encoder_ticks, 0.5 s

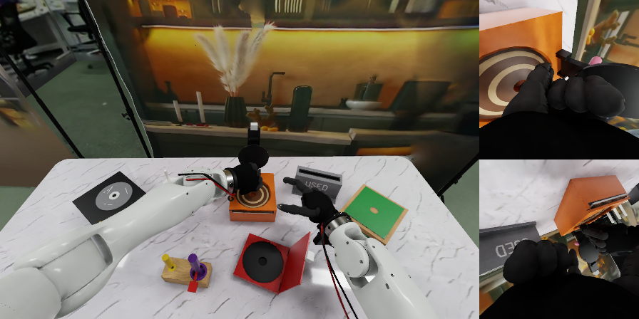R joints -99 -65 81 -93 -41 -6 0, 473 -175 104, 28 91 -29, -94 32 8, 93, tips -48 -89 191, -42 -211 198, 10 -130 121, 20 -128 110, 29 -125 98. L joints 44 -77 -26 -55 110 -17 20, 574 -60 73, 41 4 -91, 48 -86 18, 0, tips -23 156 174, -29 170 178, -16 137 116, -2 136 108, 9 134 100. Camera 74 -30 702, 71 1 -71, -1 -100 -2
925,1313,2968,985,1587,1977,2050,93,-48,-89,191,-42,-211,198,10,-130,121,20,-128,110,29,-125,98,2546,1178,1756,1418,3298,1859,2276,0,-23,156,174,-29,170,178,-16,137,116,-2,136,108,9,134,100

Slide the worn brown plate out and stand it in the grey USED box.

925,1313,2968,985,1587,1977,2050,93,-48,-89,191,-42,-211,198,10,-130,121,20,-128,110,29,-125,98,2547,1163,1763,1452,3304,1874,2292,0,-23,156,174,-29,170,178,-16,137,116,-2,136,108,9,134,100
